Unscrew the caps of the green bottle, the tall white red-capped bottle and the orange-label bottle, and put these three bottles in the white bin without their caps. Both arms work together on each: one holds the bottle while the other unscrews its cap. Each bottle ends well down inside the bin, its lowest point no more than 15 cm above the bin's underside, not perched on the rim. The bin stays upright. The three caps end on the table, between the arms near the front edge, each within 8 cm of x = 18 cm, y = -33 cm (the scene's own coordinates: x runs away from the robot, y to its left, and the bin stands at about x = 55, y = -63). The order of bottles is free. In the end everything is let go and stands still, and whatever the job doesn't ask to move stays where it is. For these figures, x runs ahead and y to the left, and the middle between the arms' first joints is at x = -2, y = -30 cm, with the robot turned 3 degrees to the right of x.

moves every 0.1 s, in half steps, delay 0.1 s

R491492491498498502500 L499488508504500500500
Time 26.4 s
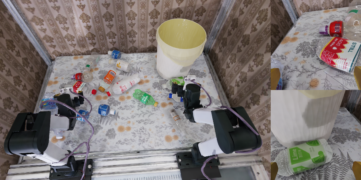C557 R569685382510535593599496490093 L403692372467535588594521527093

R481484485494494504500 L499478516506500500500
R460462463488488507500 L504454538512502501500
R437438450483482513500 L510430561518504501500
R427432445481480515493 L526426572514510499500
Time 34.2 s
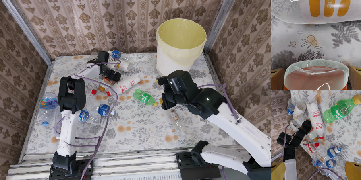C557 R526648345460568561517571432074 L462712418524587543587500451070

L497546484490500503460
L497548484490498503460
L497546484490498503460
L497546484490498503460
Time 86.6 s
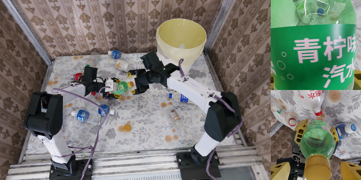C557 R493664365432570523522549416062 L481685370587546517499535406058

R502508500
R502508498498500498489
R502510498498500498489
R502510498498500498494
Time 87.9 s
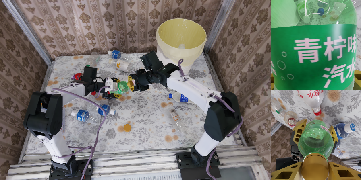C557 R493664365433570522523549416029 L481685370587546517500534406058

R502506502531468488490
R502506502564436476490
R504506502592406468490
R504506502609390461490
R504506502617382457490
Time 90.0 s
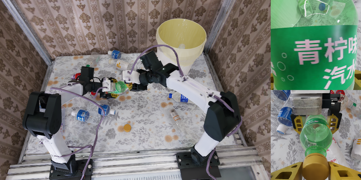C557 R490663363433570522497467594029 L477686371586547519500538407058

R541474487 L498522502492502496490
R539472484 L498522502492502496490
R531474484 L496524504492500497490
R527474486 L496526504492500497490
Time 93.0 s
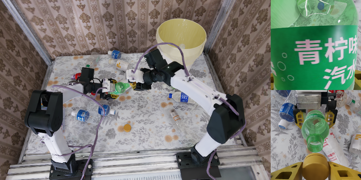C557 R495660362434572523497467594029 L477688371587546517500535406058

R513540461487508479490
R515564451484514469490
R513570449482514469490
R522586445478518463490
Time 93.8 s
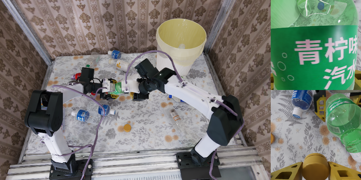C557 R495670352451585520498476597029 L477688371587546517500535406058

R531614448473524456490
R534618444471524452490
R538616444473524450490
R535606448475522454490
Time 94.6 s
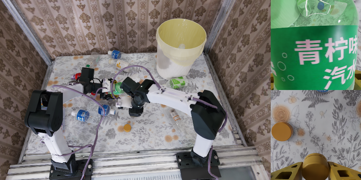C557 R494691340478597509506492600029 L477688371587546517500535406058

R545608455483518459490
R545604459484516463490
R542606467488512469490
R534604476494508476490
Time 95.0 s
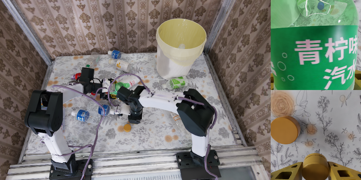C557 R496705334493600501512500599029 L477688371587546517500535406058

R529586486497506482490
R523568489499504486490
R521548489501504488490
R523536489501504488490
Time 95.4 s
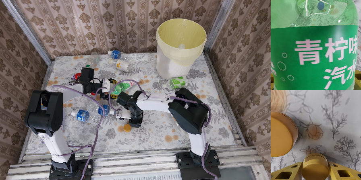C557 R497713333497600499513502599029 L477688371587546517500535406058

R527536488499504486520
R529534486497504484520
R529534484497504484518
R531534484497504484500
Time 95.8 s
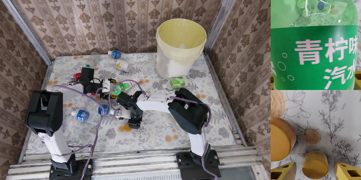C557 R497713333495600500514501599047 L477688371587546517500535406058

R531534484497502484500
R531534484497502484500
R531518484497502484500
R531502484497502484500
R529472490499504492500
R526440496502504500500
R523422510507506514500
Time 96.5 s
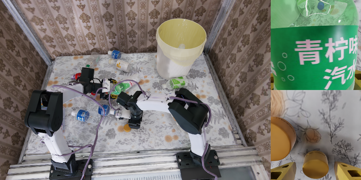C557 R497712333495600500514501599047 L477688371587546517500535406058

R519414519510508527500
R520428527510508535500
R521450523508506539500
R512460525509504543500
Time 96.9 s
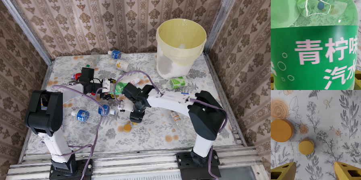C557 R498697338479597508519496598047 L477688371587546517500535406058

R500456528511502547500
R490446533515502551506
R486442535517500553506
R484442535517500555500
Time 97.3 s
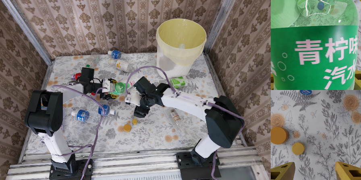C557 R499689343458589515524495597051 L477688371587546517500535406058

R484442535519500555500
R484438537519500555500
R482434537518502557500
R482428539520502559500
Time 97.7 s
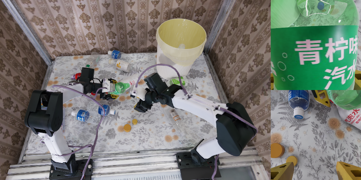C557 R499681348440577522527494596053 L477688371587546517500535406058

R482426537518504561500
R482424539518504561505
R483418539520504563505
R483418539520504563500
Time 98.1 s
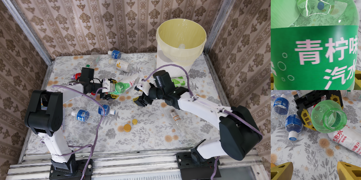C557 R497671355421554531532494594056 L477688371587546517500535406058

R484416537520504561500
R476436533515500549500
R472462526508498537500
R473494520500498524500
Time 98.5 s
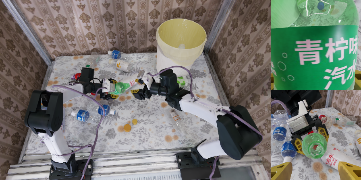C557 R495660361411529536536494593057 L477688371587546517500535406058

R479508517497498516500
R481508511497498512500
R483508509497498508500
R483510509498498506500
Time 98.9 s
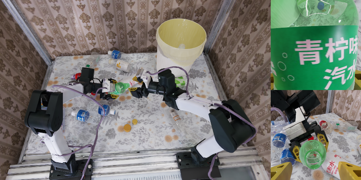C557 R492661363409524535535497594057 L477688371587546517500535406058

R481512509
R481508509498498504500
R484500507
R486494505500498506500
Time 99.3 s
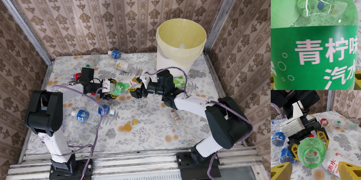C557 R492663364410525534535499594057 L477688371587546517500535406058

R488494501500498506500
R488498501
R488500501
R488500501
R490498501
R490500501
R490500501
R488498501
R490498501
R490500501
R490500501
R490498501
R490500501
R488500501
R488498501
R490500501
R490500501
R490500501
R490500501
R490500501
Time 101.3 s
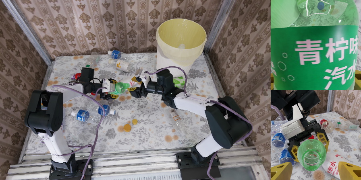C557 R491663364409525534535499594057 L477688371587546517500535406058

R490500501
R492498499
R496496500
hold
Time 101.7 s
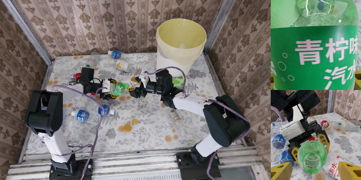C557 R490663364409524533534500594057 L477688371587546517500535406058

hold
hold
R494502502
R488508501500498500500
R480516503498496498500
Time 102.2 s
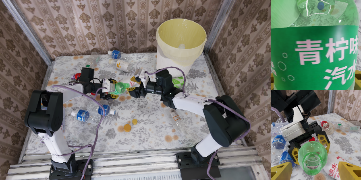C557 R490663364409523533534500594057 L477688371587546517500535406058

R474520504496496496500
R476518504496496498500
R480516503
R490512503
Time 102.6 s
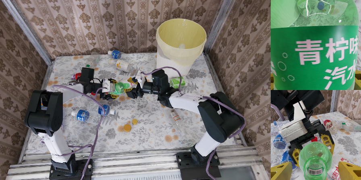C557 R486666365408525530531501595057 L477688371587546517500535406058

R496506504
R498498504
R500496504
R500498504
R500498504500500498491
R500500504500500498491
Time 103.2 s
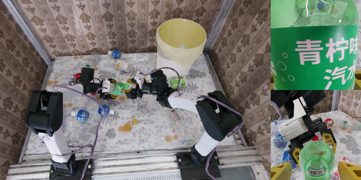C557 R485667364408525530531502595056 L477688371587546517500535406058

R500500504500500498494
R502506502
R502508500
R502508500
R502508500498500498460
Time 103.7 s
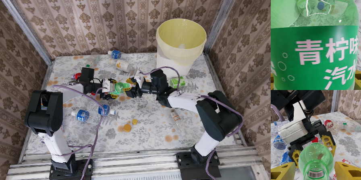C557 R485666365408524530531501595048 L477688371587546517500535406058

R502508500498500498460
R502508500498500498471
R502508500498500498478
R502508500498500498478
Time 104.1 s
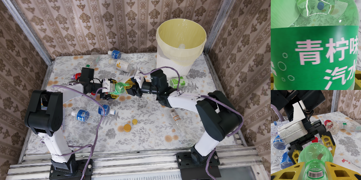C557 R485666365408524530531501595023 L477688371587546517500535406058

R502508500498500498478
R502508500 L500500500500500500536
R502508500 L500500500500500500536
R502506500 L500500500500500500530
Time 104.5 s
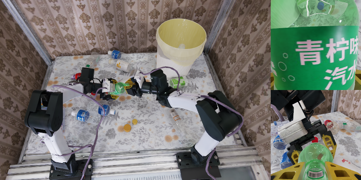C557 R485666365408524530531501595023 L477688371587546517500535406076

R502504500
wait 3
L480490497
L460478491
R508496503500504498490 L435468484500498498500
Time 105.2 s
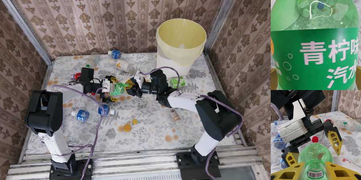C557 R485666365408525529531502595023 L476688371587546517500535406092

R516490505 L423456477502498498500
R522482507500506496490 L422442471504498498500
R518478505502506498490 L450442471506502498500
R535452514506512498490 L476452474506504498500
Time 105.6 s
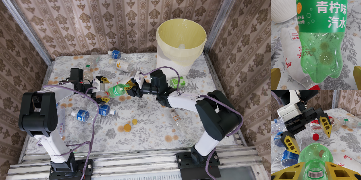C557 R485669365408528529531504595023 L462687370586547521505532405092

R549424525512518499490 L493462480506504498500
R556412532514520499490 L497466486506504498500
R558404538514524499490 L491464489506500498500
R560412538512524499490 L487466489506496498500
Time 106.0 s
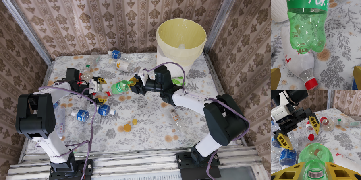C557 R491661367410528534536503593023 L460686368586548520505531405092

R562420538510526497490 L485466487506494498500
R552436529508522497490 L489468487506496498500
R550434529508522497490 L496470496504494500500
R554428529508524497490 L500472502502492502500
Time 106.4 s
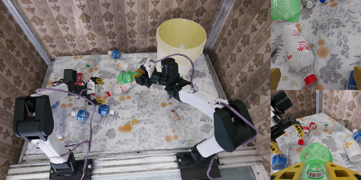C557 R498652373414527543545500589023 L457685367585548522507532405092

R562416536510526497490 L504474504500490504500
R554424527512522499490 L504474506502492506500
R554422525512522499490 L509476513503492508500
R556424526510524497490 L513478519503490510500
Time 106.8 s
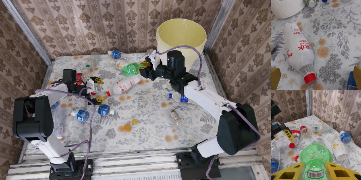C557 R504643378418527551553498585023 L457685368584549524511528405092

R564416534510528497490 L521476523503490512500
R554424525512524499490 L519474523505492510500
R557422522512524499490 L516470527507490510500
R559424522510524497490 L516466535507488512500
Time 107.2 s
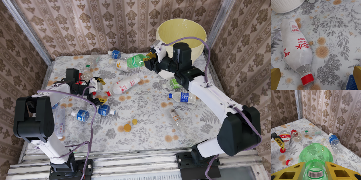C557 R511634383424526559561496579023 L459686368582553524513523404092

R566412530510526497490 L520464539509488513500
R557422524512522497490 L518462537509490511500
R557430524510524497490 L518464535509490511500
R556440526506524496490 L518468537507488510500
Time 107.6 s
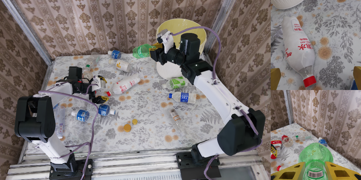C557 R517624388429524566567493574023 L461686370579556525515522404092

R564430532506528496490 L522468539507488512500
R554440529506524496490 L518472535507490510500
R554450533504524496490 L518474537505488510500
R558460536500526494490 L518480537503488510500
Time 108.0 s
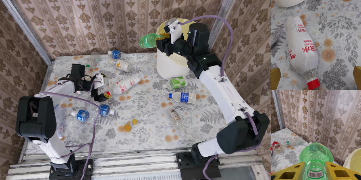C557 R524612391436520574574490567023 L464684373575560528518522404092

R567454544500528494490 L522482539503488512500
R556462534502524494490 L518486533503490510500
R562470534500524494490 L518490533501488512500
R570482540497526492490 L518490535499486512500
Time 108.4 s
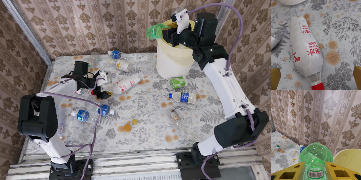C557 R532604397443520580580489559023 L466683376572563530521522405092

R579482547495528490490 L522488537499486512500
R585502553491530487490 L524488536497486514500
R581522551485528485490 L522492531495486514500
R577536551483526485490 L520492531495486514500
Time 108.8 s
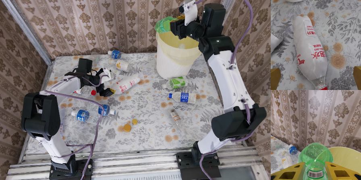C557 R541601404453523585585488551023 L469683380568566532525521405092

R565556554479524485490 L520494529495484514500
R551570553477520487490 L520494529493484514500
R541574553477518489490 L520492531495484514500
R533578552475518490490 L520492531495484514500
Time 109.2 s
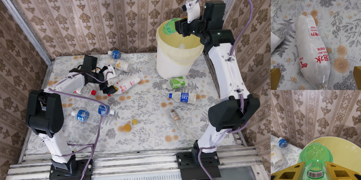C557 R548607411461533586589488545023 L472683383564570533528519406092

R531578552475516490490 L518492529495484514500
R527576550477516490490 L518492527495484514500
R524558536482514493490 L515492523497488512500
R522560535480514493490 L515494521497488512500
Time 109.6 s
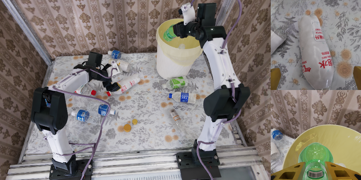C557 R550620420466545582590491542023 L475683387559574533532517407092

R520560539480514493490 L515494523497488514500
R519568549478514493490 L518492527497486514500
R518566535480512495490 L517490523499488512500
R516576533476512494490 L517492521497488512500
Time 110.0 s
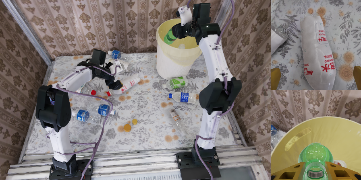C557 R552630428471554579592492539023 L478683390554577533536515408092

R516578531476514494490 L517492523497488512500
R514578539476514494490 L520492527497486514500
R516594533474514496490 L522494525497486514500
R514606527472512496490 L522494525495484516500
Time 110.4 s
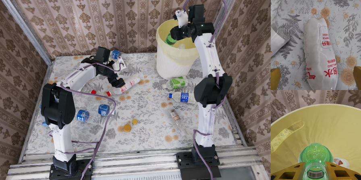C557 R553640434474562574593494537023 L480683393550580533539514409092

R513602517472510496490 L519496523495486516500
R511594515476508496490 L515502521495486514500
R509590513478508497490 L509508515495488514500
R510586507480508497490 L507510510495490514500
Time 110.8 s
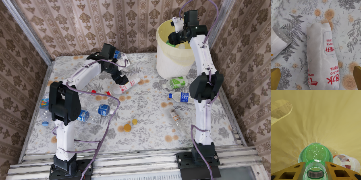C557 R553653438476570568593497536023 L483683396545583533542513410092

R509578509482508497490 L505512508497492512500
R510572507484508497490 L506512506497494510500
R510570507484506497490 L504512506499496508500
R510562505486506497490 L505510508501496508500
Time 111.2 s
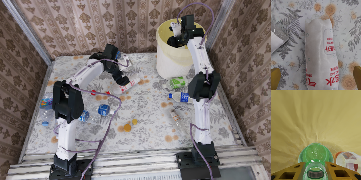C557 R553664439476575562593500536023 L484687397541586530544510411092

R510544501490506497490 L505502508503496508500
R510536499490506495490 L505502508504496506500
R510534499492506496490 L507504508502498506500
R510534501492506497490 L508506506502498506500
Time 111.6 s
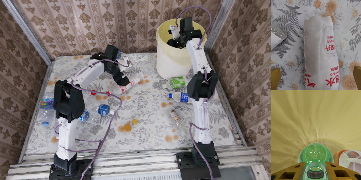C557 R553669440477577559593501536023 L483689397540587529545509411092

R508540501490506497490 L508510506502498506500
R510540503490506497490 L506506506502498506500
R510544503490506495490 L508504506502498506500
R510540499490506495490 L508508506502498506500
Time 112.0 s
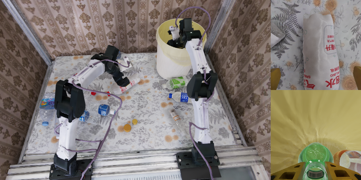C557 R553672440477578558593501536023 L483691397540587528545508411092

R510530495492506497490 L508504506504498506500
R508528497492506497490 L508498506504498506500
R508522497494506498490 L508494506506498506500
R510504503500506496490 L508494506506498506500
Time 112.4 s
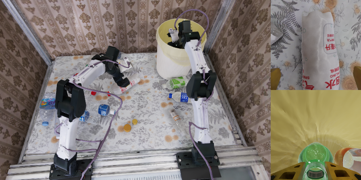C557 R553676440477580555593502536023 L483692396539588527545507411092

R510504503500506496525 L508494506506498506500
R510504501498506498525 L508494506506498506500
R508504501500506498522 L505494508506498504500
R508504503500506498500 L505494508
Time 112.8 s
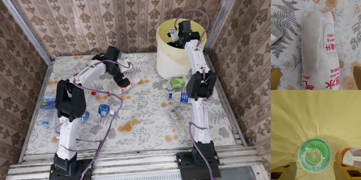C557 R553676440477580555593502536046 L484692396538588527545508411092

R510504503498506496500 L503494508
R510492503502506496500 L503494508
R508494503502506498500 L503494508
R508514497496506498500 L503494508
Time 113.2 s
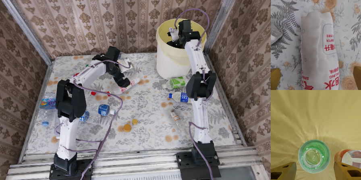C557 R553675440477580556593502536047 L484692396538588527545508411092

R508502501500506498500 L503494508
R508488503504506498500 L503494508
R510486505504506498500 L505494508
R508484504504506496500 L503492508
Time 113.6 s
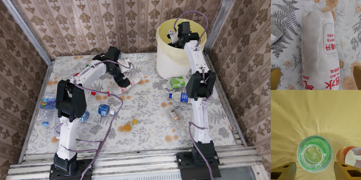C557 R553678439477581553593503536047 L484692396537589528546509411092

R510478505506506496500 L503494508
R510478505504506496500 L502494506
R508486503504506498500 L502496506
R508488503502506498500 L504496506
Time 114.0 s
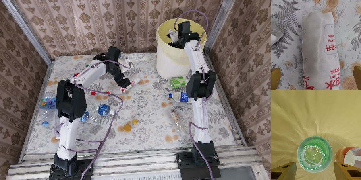C557 R553677440477580555593502536047 L484692397537588528546509411092

R508504499498506498500 L504496506
R508494499500506498500 L504496506
R508496499500506498500 L504494506
R508496499500506498500 L504496506
R508496499500506498500 L504496506
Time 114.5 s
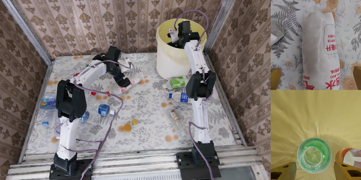C557 R553677440477580555593502536047 L484692397537588529546510412092

R510494499500506496500 L502496504
R510494499500506496500 L502498504
R508492501502506498500 L502498504
R506492500 L502496504
